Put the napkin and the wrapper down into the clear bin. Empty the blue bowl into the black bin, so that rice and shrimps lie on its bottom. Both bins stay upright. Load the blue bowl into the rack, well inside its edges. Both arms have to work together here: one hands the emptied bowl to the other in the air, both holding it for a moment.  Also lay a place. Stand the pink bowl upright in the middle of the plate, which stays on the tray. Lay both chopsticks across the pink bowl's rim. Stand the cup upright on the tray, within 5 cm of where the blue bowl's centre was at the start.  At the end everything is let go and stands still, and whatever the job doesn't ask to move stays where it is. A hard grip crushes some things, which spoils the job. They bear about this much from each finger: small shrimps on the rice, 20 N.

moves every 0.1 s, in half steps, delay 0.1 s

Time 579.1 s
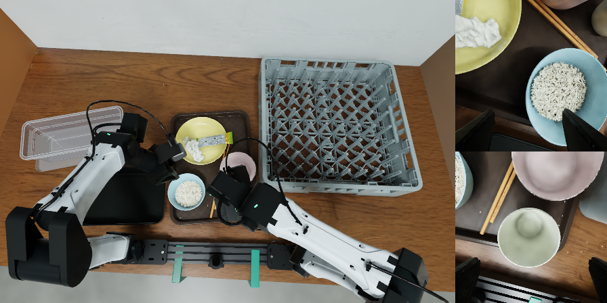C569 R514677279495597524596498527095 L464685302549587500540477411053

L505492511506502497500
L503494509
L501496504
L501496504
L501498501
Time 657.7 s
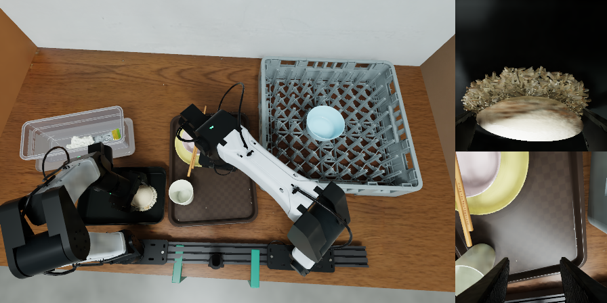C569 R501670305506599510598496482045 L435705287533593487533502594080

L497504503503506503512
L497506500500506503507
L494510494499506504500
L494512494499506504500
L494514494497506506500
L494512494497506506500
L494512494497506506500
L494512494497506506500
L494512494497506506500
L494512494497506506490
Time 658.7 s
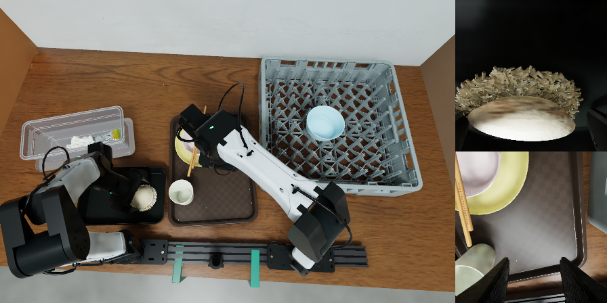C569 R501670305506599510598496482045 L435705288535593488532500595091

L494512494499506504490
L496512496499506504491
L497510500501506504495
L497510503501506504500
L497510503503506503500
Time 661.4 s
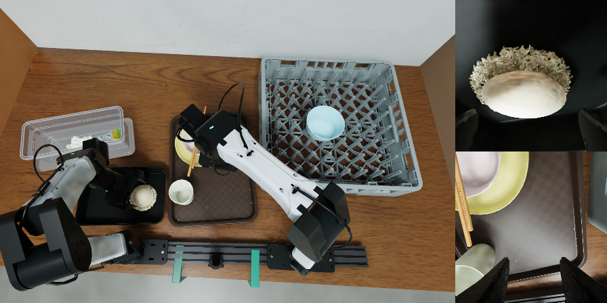C569 R501670305506599510598496482045 L434698289533594489533500594078

L440446525522504543500
L418460516522504557500
L407474501519502565500
L401478501519502571500
L400480500517500575500
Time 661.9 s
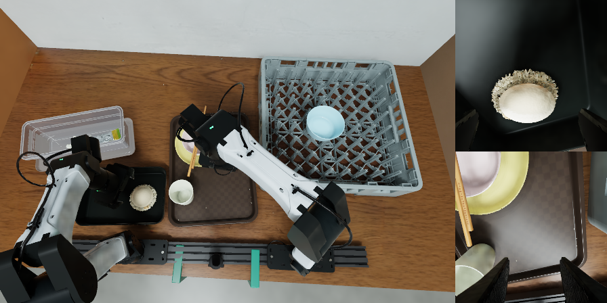C569 R501670305506599510598496482045 L424691291508600501536496593078

L412480499517498575500
L428480498517498575500
L444480493517494572500
L451480495520492572500
L455478496522488574500
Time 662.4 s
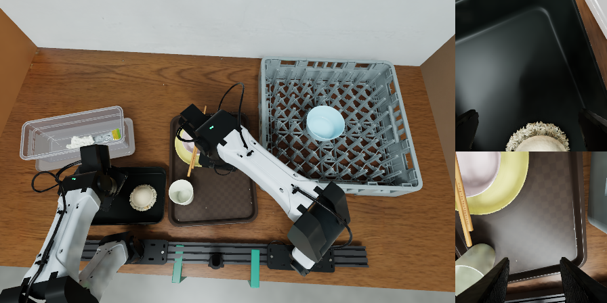C569 R501670305506599510598496482045 L413691292462591518540499592078

L455476496523486572500
L456476495523486575500
L458476494523486575500
L459474495524488577500
L460466497527488577500
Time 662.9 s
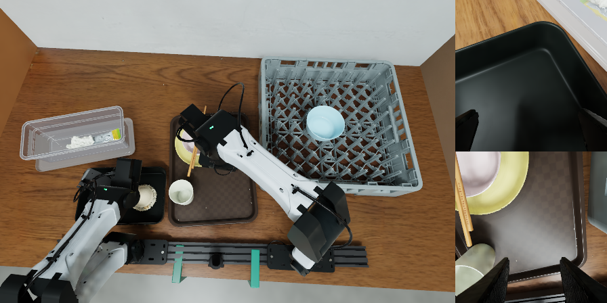C569 R501670305506599510598496482045 L410693292432569526540504592078

L463460497530490577500
L467456498533492577500
L473456498531494570500
L477454497526494564500
L485458496518496547500
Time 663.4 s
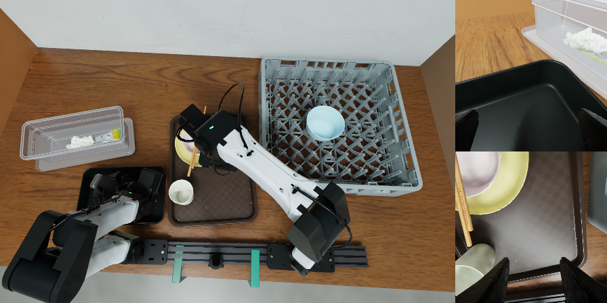C569 R501670305506599510598496482045 L405693292411532532535504594078

L490462496509498533500
L496468499505498520500
L500476500500500517500
L501480504503500511500
L503480506504500510500
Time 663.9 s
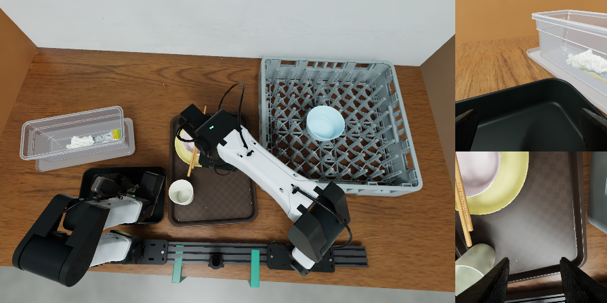C569 R501670305506599510598496482045 L404690291407518532533505594078

L503484506504500507500
L503488509506500503500
L504492510
L503496506
L503498506
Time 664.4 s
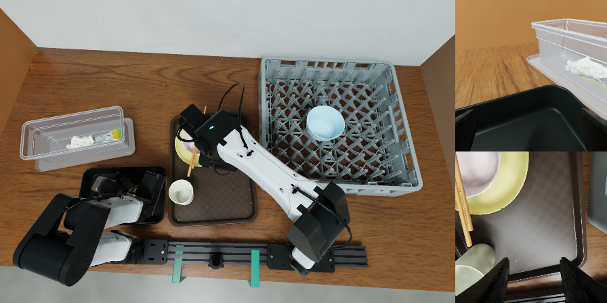C569 R501670305506599510598496482045 L404688291406514532533505594078

hold
hold
hold
hold
L507482510499500476500
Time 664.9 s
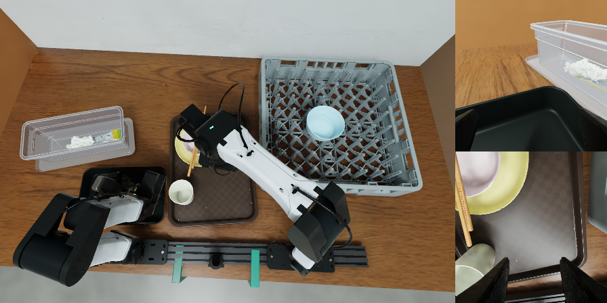C569 R501670305506599510598496482045 L404688292406514532533504594078

L512462519496502453500
L521456522500500425500
L522470512487502409500
L530488505473506401500
L542496506466512396500
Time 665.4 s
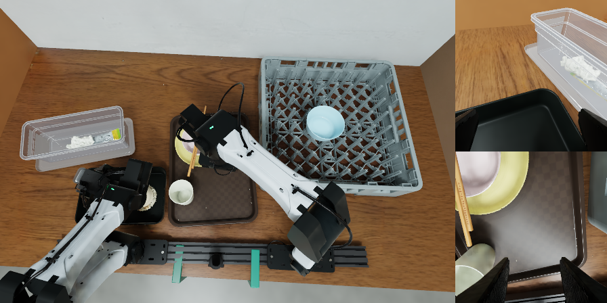C569 R501670305506599510598496482045 L405676292415544528531499595078

L562508509461516393500
L575514511459518392500
L588514513463518391500
L596510513469516391500
L593512507479514404500
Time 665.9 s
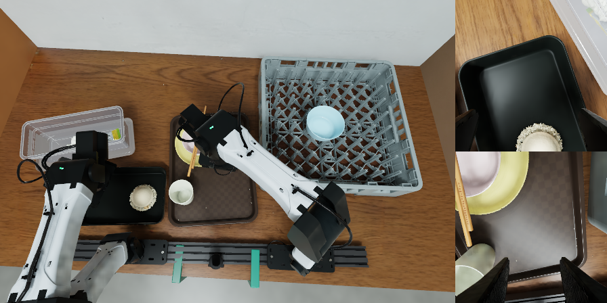C569 R501670305506599510598496482045 L413672290465593504531508595078

L583514503484510418500
L561512502491508445500
L539506509499508465500
L524500510505504479500
L514500509503502486500
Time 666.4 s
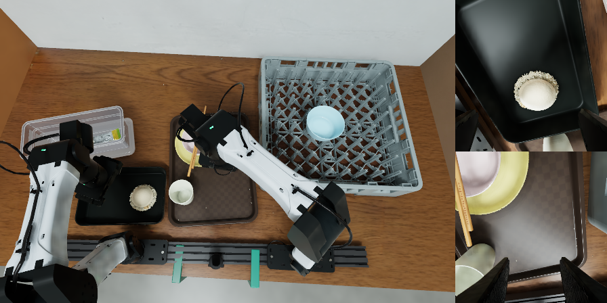C569 R501670305506599510598496482045 L421674290494600497536505593078

L510500507503502489500
L508500506502502490500
L507500504502502493500
L506500503
hold
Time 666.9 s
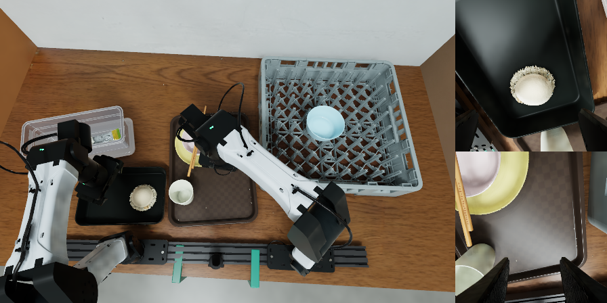C569 R501670305506599510598496482045 L423674291499600498537502593078

hold
hold
hold
hold
hold
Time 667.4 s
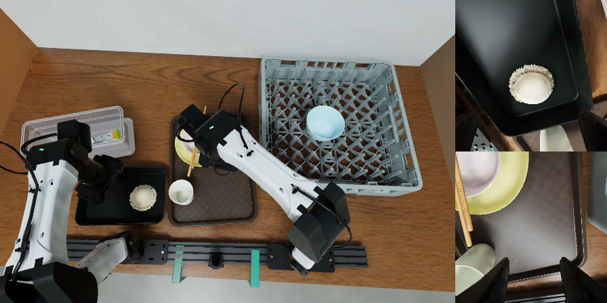C569 R501670305506599510598496482045 L423674291499600498537502593078

hold
hold
hold
hold
hold
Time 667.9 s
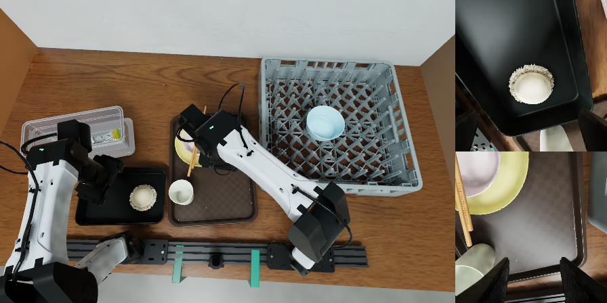C569 R501670305506599510598496482045 L423674291499600498537502593078

hold
hold
hold
hold
hold
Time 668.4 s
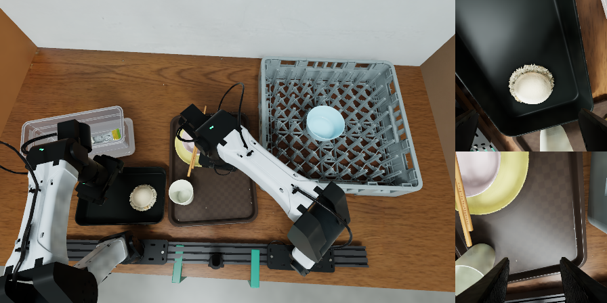C569 R501670305506599510598496482045 L423674291499600498537502593078

done
